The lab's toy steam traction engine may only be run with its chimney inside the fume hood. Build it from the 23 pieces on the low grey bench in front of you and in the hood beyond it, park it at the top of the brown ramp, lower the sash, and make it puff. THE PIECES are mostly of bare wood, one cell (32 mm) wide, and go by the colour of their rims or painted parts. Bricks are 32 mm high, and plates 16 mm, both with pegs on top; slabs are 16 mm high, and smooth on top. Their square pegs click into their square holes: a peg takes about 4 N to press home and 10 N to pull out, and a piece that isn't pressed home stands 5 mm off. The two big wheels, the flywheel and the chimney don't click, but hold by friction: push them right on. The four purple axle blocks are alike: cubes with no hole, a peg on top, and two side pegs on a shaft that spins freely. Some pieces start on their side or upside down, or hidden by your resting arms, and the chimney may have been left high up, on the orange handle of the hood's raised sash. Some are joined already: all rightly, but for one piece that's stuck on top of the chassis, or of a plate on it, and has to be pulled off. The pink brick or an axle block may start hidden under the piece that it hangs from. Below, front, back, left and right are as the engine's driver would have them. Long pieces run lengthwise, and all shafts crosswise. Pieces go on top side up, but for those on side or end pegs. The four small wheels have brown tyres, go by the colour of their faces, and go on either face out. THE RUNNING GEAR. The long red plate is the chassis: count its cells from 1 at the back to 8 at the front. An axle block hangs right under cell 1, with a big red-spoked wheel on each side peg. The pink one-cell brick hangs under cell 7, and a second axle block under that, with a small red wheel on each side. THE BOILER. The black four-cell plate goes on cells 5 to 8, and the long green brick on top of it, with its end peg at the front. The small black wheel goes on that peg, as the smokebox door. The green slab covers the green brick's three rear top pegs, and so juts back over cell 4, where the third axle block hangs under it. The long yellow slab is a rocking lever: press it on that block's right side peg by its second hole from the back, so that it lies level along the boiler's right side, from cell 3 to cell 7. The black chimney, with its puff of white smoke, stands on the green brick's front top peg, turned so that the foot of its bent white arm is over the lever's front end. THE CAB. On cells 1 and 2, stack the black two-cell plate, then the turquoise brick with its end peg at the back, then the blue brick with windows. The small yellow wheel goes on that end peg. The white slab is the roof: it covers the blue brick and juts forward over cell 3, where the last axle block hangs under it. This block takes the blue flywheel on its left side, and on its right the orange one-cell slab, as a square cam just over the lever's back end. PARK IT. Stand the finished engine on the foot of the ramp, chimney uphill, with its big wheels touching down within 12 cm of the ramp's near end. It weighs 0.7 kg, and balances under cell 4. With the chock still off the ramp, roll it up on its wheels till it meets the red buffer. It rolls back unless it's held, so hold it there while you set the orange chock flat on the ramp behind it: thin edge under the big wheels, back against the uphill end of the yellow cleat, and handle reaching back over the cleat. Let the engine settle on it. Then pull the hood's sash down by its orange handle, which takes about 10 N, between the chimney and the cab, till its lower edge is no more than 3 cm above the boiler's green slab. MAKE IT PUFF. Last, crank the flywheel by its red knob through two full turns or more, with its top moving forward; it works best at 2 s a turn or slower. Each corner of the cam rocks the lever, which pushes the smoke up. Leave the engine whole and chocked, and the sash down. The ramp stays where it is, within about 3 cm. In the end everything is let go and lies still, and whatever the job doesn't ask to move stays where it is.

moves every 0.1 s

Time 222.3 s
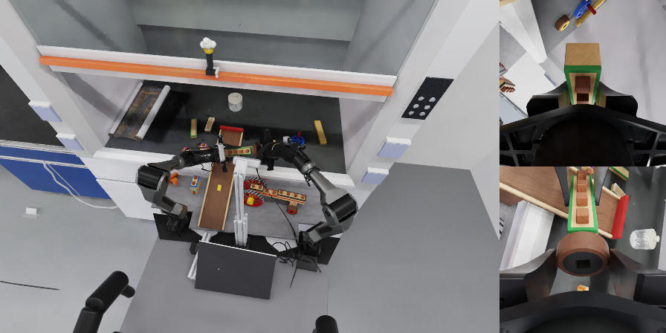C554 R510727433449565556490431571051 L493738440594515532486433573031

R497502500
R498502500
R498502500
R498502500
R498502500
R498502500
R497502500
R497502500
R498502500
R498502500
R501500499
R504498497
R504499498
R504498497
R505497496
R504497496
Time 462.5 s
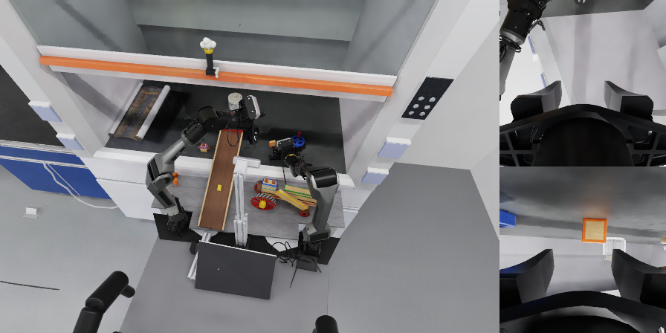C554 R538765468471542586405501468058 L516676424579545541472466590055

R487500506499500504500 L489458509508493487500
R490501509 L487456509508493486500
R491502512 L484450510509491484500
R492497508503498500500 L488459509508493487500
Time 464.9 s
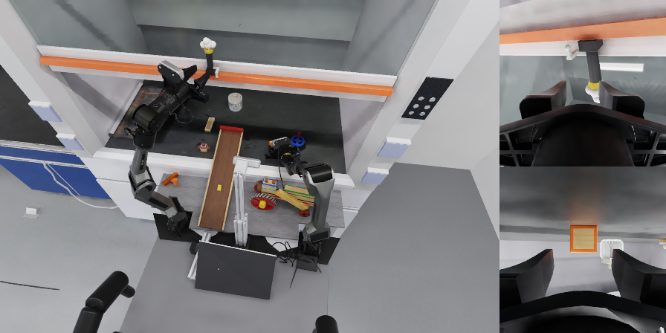C554 R534768472470541586405499468058 L464630433553494584416489552042

L497490517505491496500
L503492518504493495500
L508492519503495495500
L511493520502496495500
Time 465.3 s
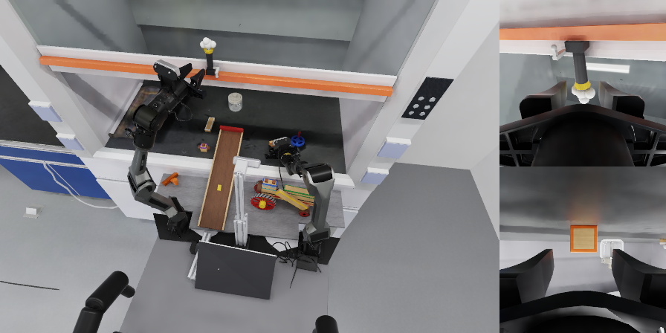C554 R534768472470541586405499468058 L461630436547493588412496547042

L513493517503497496500
L516493518503498497500
L518494519503498497500
L519495521503497497500
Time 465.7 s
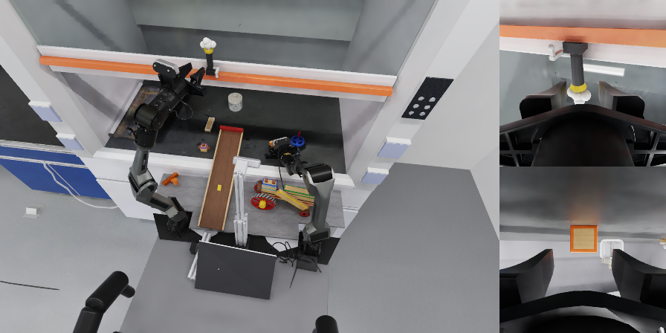C554 R534768472470541586405499468058 L461631437546494588411502546042

L519495520503498497500
L517494518504498498500
L515494516505497500500
L515494515505498501500
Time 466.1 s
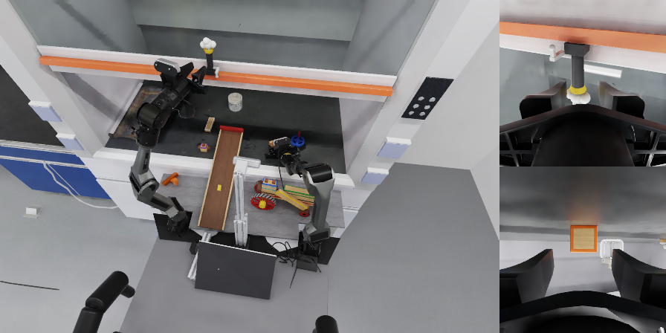C554 R534768472470541586405499468058 L462631438546494589411506546042

L514494515506498502500
L514494515506498502500
L512494511505498501500
L507495506504499501500
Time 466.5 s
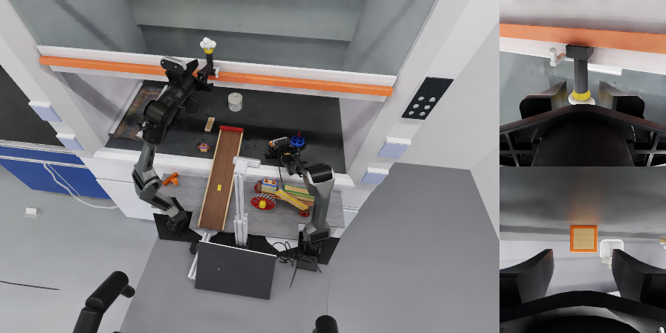C554 R534768472470541586405499468058 L465630442545492589411503545042

L501496502503499500500
L498496499
L498498499
L497500499
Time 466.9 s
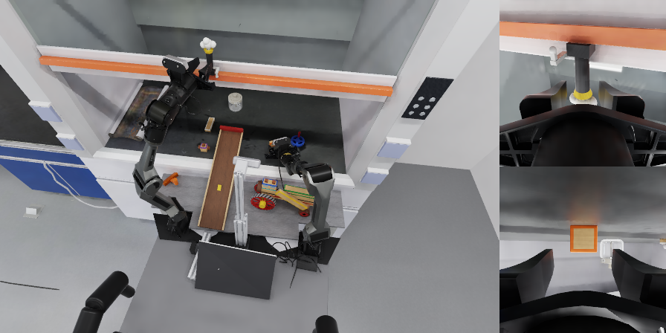C554 R534768472470541586405499468058 L466630443545490589411502545042

L498500499
L498500498
L497498498
L497498498
